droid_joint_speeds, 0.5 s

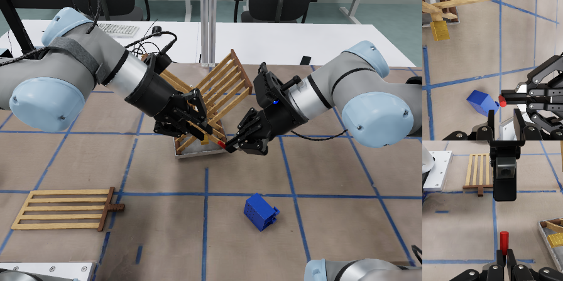R joints 88 -107 138 -118 -45 -94, 322 -62 190, 0 71 -70, 100 0 0, 8. L joints -98 -76 -133 -53 46 -11, 322 2 235, 1 -71 -71, 0 -71 71, 24. Camera -88 -10 630, 70 -1 -72, 0 -100 1

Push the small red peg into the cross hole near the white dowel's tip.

[0.00, 0.00, 0.00, 0.00, 0.00, 0.00, 0.99, 0.00, 0.00, 0.00, 0.00, 0.00, 0.00, 0.73]
